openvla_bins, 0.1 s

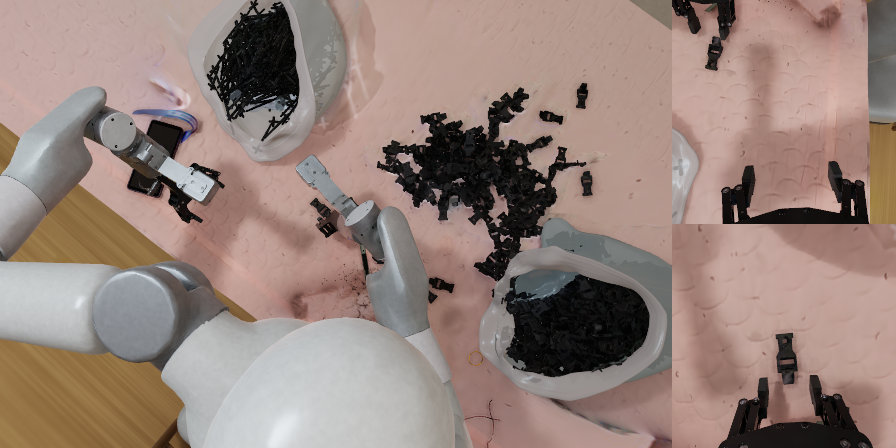R -10 -20 1169, -29 -13 95, 72 -68 13, 39. L -245 -46 1090, 43 41 80, -50 85 -17, 70. Camera 1194, 0 -18 -98

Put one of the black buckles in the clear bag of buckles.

128 128 130 128 128 128 137 128 128 128 128 128 128 254
